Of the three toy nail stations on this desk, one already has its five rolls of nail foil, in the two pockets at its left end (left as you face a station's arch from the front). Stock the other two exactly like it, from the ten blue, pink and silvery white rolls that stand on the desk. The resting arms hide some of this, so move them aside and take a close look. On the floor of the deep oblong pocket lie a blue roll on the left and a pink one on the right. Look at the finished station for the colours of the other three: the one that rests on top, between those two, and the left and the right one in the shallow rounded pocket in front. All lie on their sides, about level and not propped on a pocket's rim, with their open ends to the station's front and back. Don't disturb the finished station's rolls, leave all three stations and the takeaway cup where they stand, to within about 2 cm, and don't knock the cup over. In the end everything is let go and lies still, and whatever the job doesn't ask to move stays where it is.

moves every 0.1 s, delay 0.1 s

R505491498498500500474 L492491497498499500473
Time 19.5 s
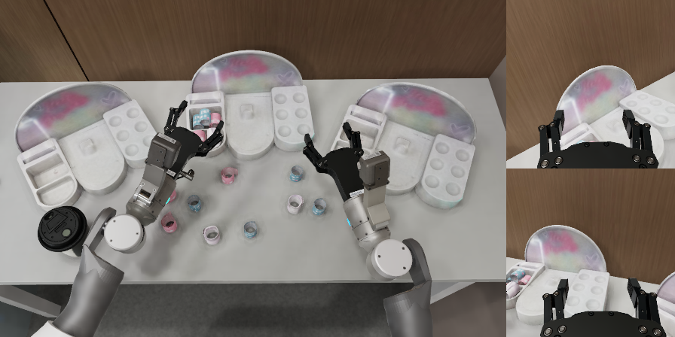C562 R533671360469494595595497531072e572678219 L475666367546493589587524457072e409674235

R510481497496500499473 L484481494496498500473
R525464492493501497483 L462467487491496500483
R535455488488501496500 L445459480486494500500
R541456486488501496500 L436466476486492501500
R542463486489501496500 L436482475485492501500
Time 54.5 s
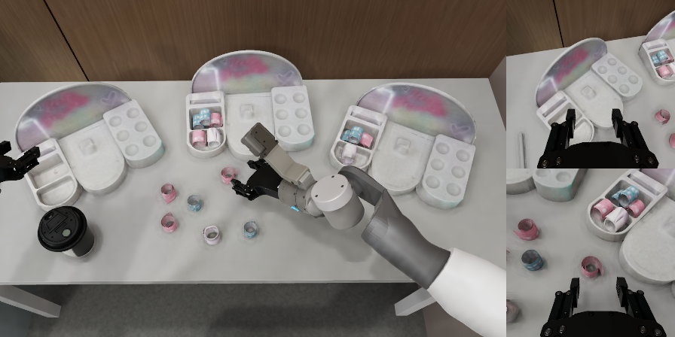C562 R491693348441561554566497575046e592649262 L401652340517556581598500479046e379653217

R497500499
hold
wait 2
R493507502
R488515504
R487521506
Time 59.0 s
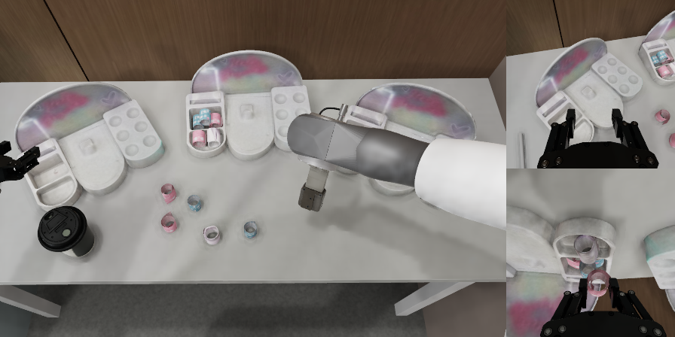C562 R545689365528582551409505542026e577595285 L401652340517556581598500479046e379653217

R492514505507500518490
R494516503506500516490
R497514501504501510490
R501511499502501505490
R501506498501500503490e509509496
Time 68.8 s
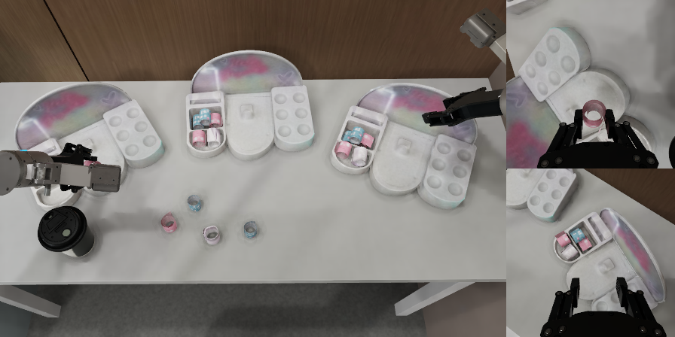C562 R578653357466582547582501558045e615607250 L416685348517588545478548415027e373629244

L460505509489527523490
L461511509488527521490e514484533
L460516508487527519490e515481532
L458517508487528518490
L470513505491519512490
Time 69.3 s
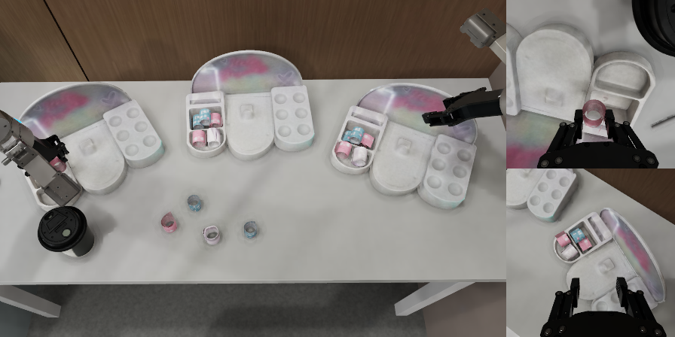C562 R578653357466582547582501558045e615607250 L395690352497598521423511437027e379624260

L483508502494511506490
L493504501497505502490e503491506
L498502501e500491502
L497499500
L498500499
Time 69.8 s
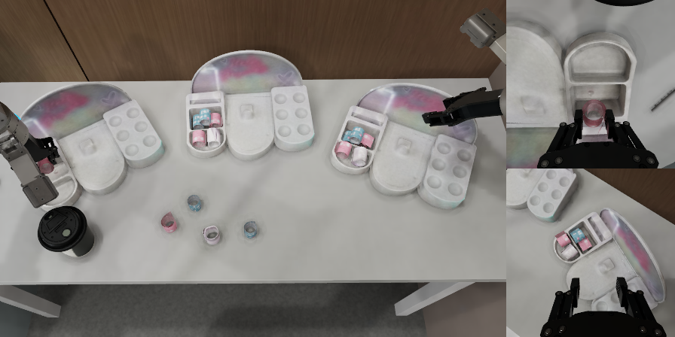C562 R578653357466582547582501558045e615607250 L389693353492599515414500449027e384621266

L499501499
L498501499
L499501498
L499501499
L499501499
L499501499
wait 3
L500508501
L500515504
L500519502
L500519500e502497503
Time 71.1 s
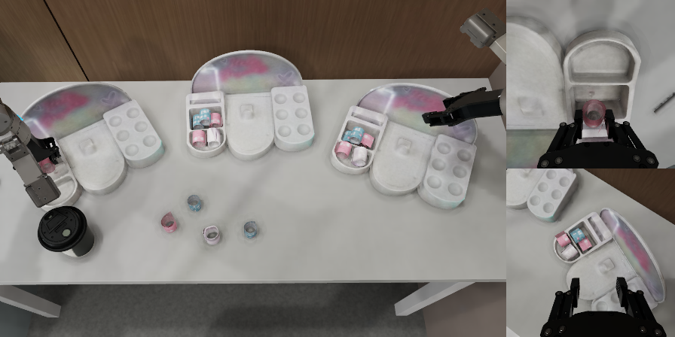C562 R578653357466582547582501558045e615607250 L389696354491598515414500449027e385622266

L500514499e501493502
L498507499
L499502500500500501514
hold
hold
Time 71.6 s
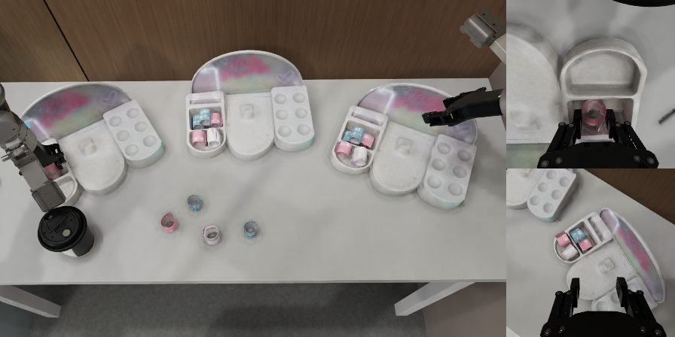C562 R578653357466582547582501558045e615607250 L389701354491599515414500449034e385621267

L500500500500500500493e499495500
L500500500500500500491e499495500
L499499500500500500494
hold
hold
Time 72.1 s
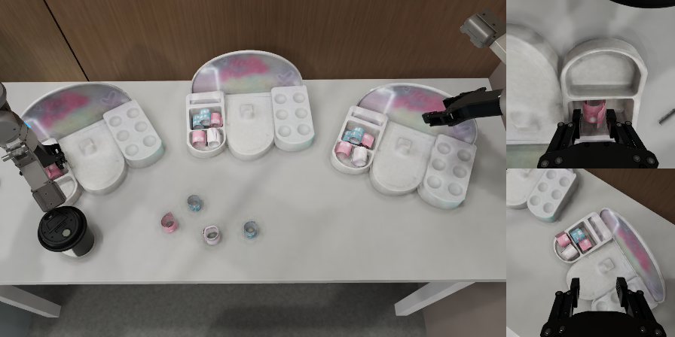C562 R578653357466582547582501558045e615607250 L389701354491599515414500449032e385619268

hold
L499491500
L499481500
L503467500501498499500
L507457500501497497500
L525466494502487487514e488479489
L541479488503477478514e483484481
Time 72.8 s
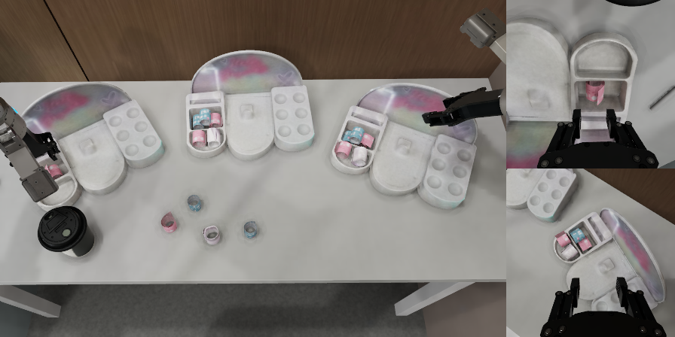C562 R578653357466582547582501558045e615607250 L393688353497599514418506443034e383615265

L545492482501473475509
L551498481500472471500
L553501479498471470500
L552502478497470470500
L553503478496469470500
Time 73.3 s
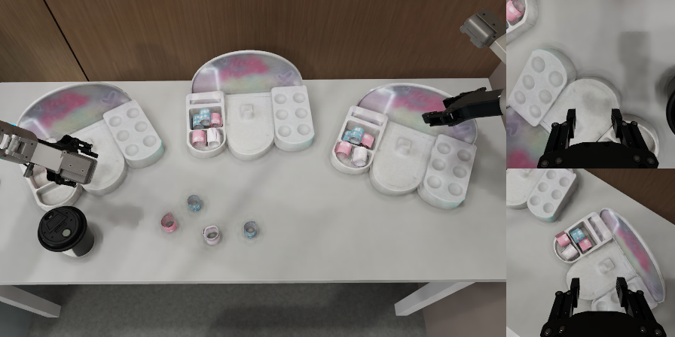C562 R578653357466582547582501558045e615607250 L420683345538589525471537412045e373614252

L553505477494468470500
L553512476492467470500
L553520475492467471500
L552527474491466472500
L553530473491466472500
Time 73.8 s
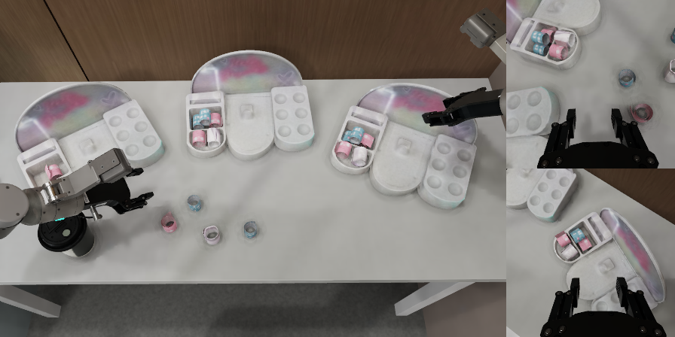C562 R578653357466582547582501558045e615607250 L448686337558563552550523416045e368619239

L539525477493477481500
L527518481494488489500
L512506493498494495500
L507503495
L501501499
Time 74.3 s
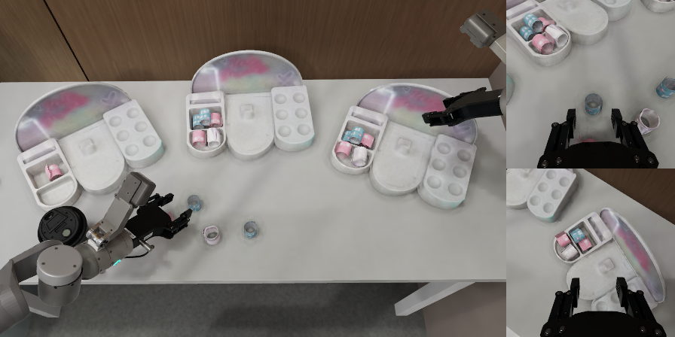C562 R578653357466582547582501558045e615607250 L462694331554553565576500436045e370627239

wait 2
L504509504
L508517509
L510521510
L510521510
L507516508500500500491
